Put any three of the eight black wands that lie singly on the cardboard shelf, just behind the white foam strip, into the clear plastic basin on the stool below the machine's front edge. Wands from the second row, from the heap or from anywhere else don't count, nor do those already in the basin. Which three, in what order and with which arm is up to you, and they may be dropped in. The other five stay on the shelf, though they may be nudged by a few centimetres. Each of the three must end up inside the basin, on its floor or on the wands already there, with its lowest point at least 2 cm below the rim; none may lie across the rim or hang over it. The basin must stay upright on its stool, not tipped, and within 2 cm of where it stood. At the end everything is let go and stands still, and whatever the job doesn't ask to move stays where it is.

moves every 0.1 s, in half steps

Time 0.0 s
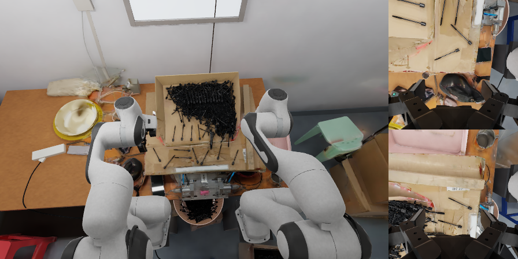C563 R572743361498600497506497400085e581656245 L438743352502600497510497401085e445656236

R488508500500492500460
R476516499500482500460
R443542496502456500460
R412568494502434500460
R380602483502410500470
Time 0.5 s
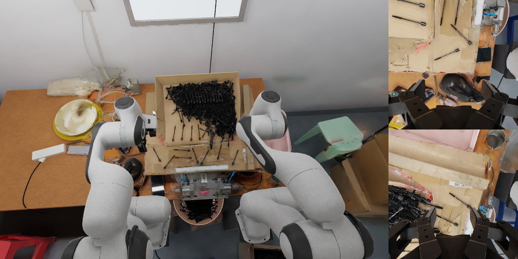C563 R564746361499600499527499404048e583656247 L438743352502600497510497401085e445656236

R361626473500394498480
R357642462498384500489
R360650455498380500500
R382648454498388500500
R401642457498396500500
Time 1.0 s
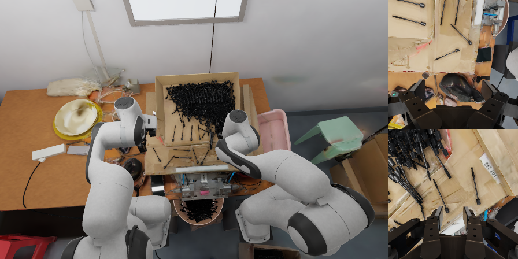C563 R539769355501600501583500445032e586651259 L438743352502600497510497401085e445656236

R433616467496422501500
R456590478496442501500
R478558489496466501500
R489534495496480501500
R496518499498490502500
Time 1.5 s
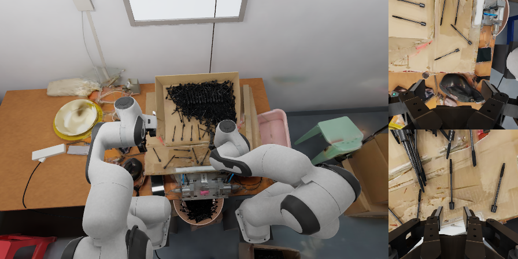C563 R533782352501600500596499472032e582649271 L438743352502600497510497401085e445656236

R496512499498494502500
R496510499
R497510496
R497510496
R497508496
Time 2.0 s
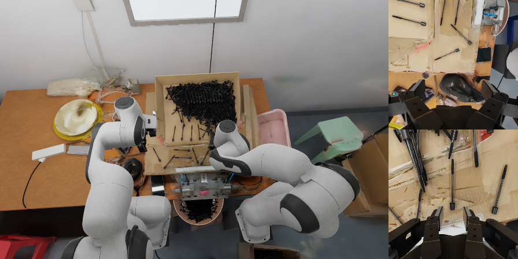C563 R532782352500600500597500474032e582649272 L438743352502600497510497401085e445656236

R497506496
R498504498
hold
hold
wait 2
R500514500
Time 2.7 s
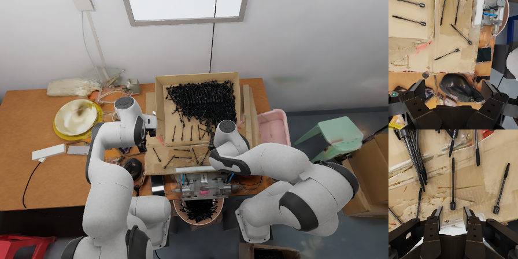C563 R532783351500600500597500474032e581648274 L438743352502600497510497401085e445656236

R500530500
R500548500
R500562498
R500556498
R500546498
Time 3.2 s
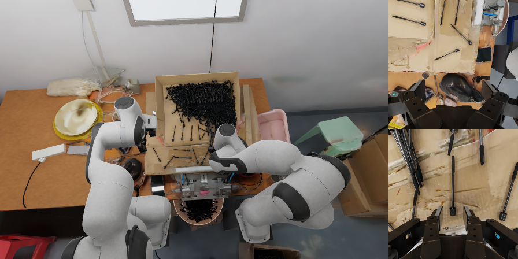C563 R532790351499600500597501474032e578648279 L438743352502600497510497401085e445656236

R498528500
R498514502
R498504502
R497500505
R497498505
R496498503
R496498503
R498498502
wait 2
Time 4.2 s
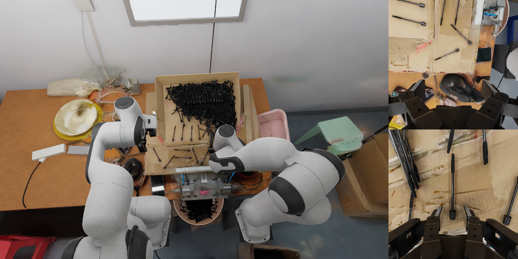C563 R532793351500600500597500474032e575648283 L438743352502600497510497401085e445656236

R498500500500500500468
R500500500500500498468
R500500500500500498471
R500500500500500498481
R500490498500500498490
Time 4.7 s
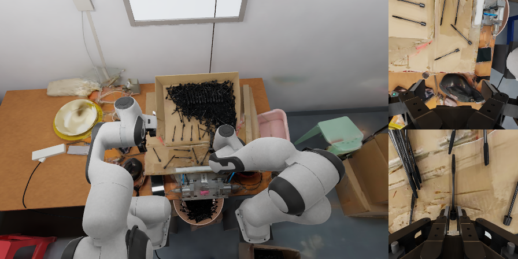C563 R532793352500600500597501474010e575648282 L438743352502600497510497401085e445656236

R499480496500500498490
R485456480498494498490
R473432463498490498490
R448424433494456501490
R432424405492424503490
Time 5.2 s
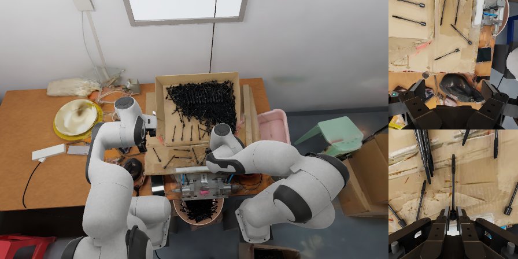C563 R527787347501600497599499486010e578648278 L438743352502600497510497401085e445656236

R426442379488398502490
R431460366486388500490
R442480359486384498490
R451496357485382496490
R464510358485382492490
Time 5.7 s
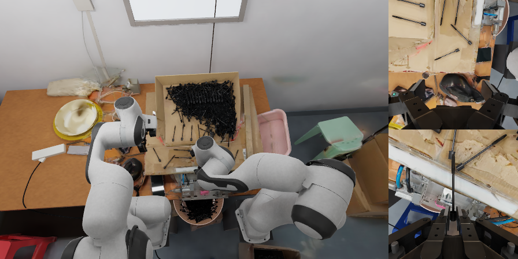C563 R512782323507599492584499555010e585649273 L438743352502600497510497401085e445656236

R476520356486382490490
R488534358488382488490
R498546359490380485490
R508554372492390483490
R514556387494398485490
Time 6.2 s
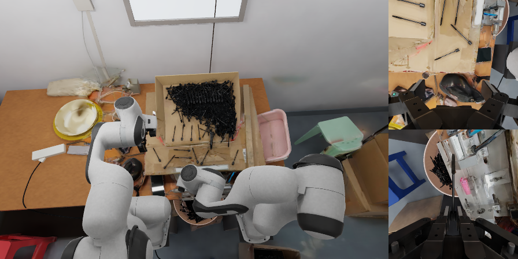C563 R508787299518598495530499595010e583648274 L438743352502600497510497401085e445656236

R515548423496422488490
R516538453499442492490
R512526484501466496490
R508516501502482498490
R507508509502490500490
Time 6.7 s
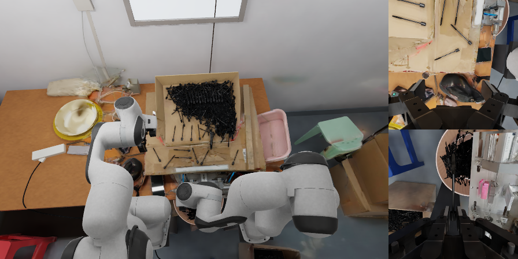C563 R510793287526597500496501600010e577648276 L438743352502600497510497401085e445656236

R506504511502494502490
R504502512504494501490
R504502512504496501490
R505502509
R505502507
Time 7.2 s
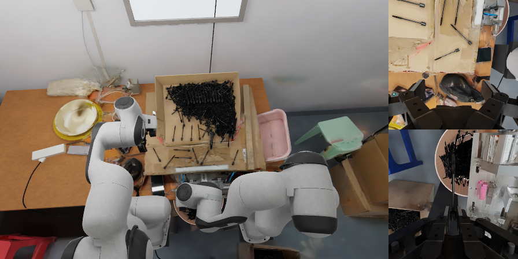C563 R510794287525597501493501600010e576648276 L438743352502600497510497401085e445656236

R505502505
R505500505
R503500504
R501498504
hold
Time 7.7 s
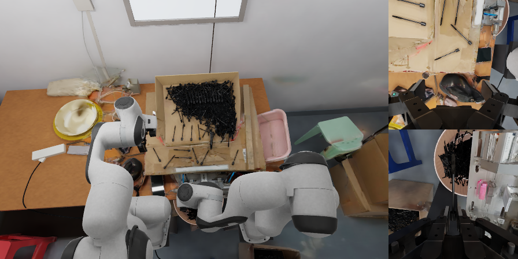C563 R511794288525597502493500600010e576648276 L438743352502600497510497401085e445656236

hold
hold
hold
hold
R500496500500500502522
R500494500500500500522
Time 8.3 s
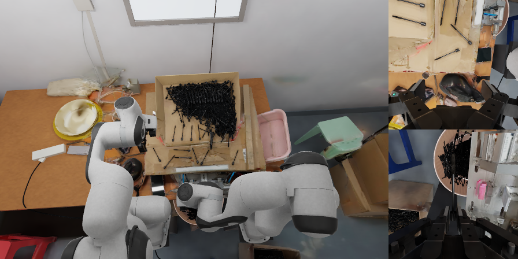C563 R510794288525597502493500600015e577648276 L438743352502600497510497401085e445656236

R493486507500500502521
R486478516500502502512
R466460545499504506500
R448444572499504508500
R429436611498504512500
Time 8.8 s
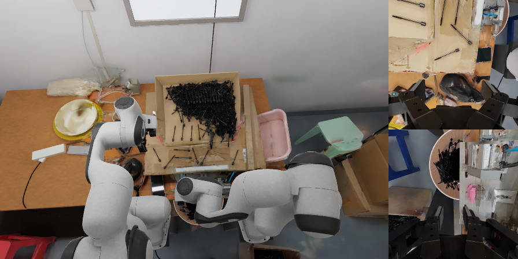C563 R505789295519598502496498600032e579648276 L438743352502600497510497401085e445656236

R421434639496504513500
R426448660496504513500
R433462671494504513500
R446486677493502511500
R453506682494502513500
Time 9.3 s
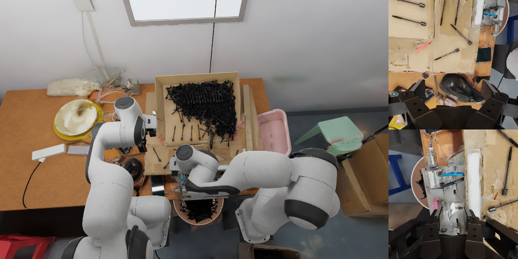C563 R494778325506600502503498600032e577648280 L438743352502600497510497401085e445656236

R464528671495502511500
R472544659497500510500
R478550616497498507500
R479550580494496503500
R479538539494496501500
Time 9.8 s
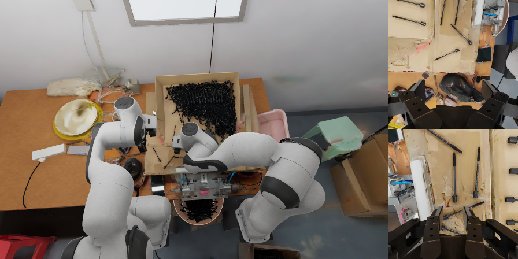C563 R493782351501600502506498600032e567649290 L438743352502600497510497401085e445656236

R476526516494496501500
R476516503494496501500
R480510499494496501500
R481510497494496501500
R481510497494496501500
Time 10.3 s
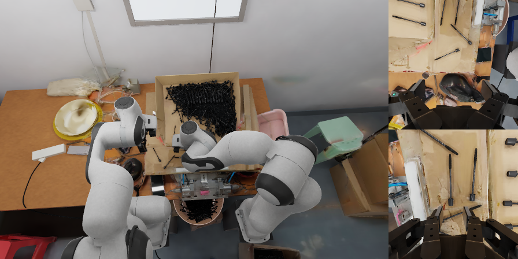C563 R492784352500600502505498600032e564650292 L438743352502600497510497401085e445656236

R483510496
R487508496
R492506497
R497502496
hold
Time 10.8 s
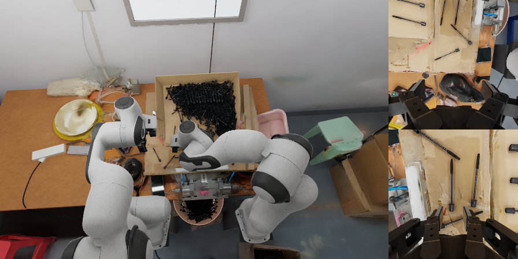C563 R490785352500600500504500600032e562651293 L438743352502600497510497401085e445656236

R504496497
R504496497
R504496497
R504496497
R504496497
R502496498
R502496500
R502494500
R502508498
R503524495
R503542495
R503558495
R500560498
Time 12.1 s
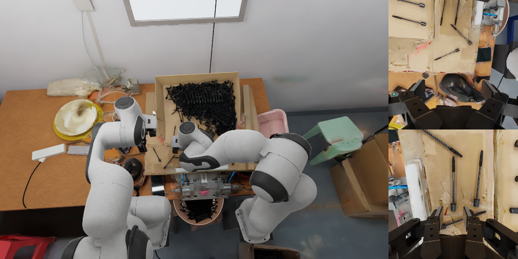C563 R491788351501600499504501600032e561651294 L438743352502600497510497401085e445656236

R498554500
R496540501
R494528503
R494520503
R494516503
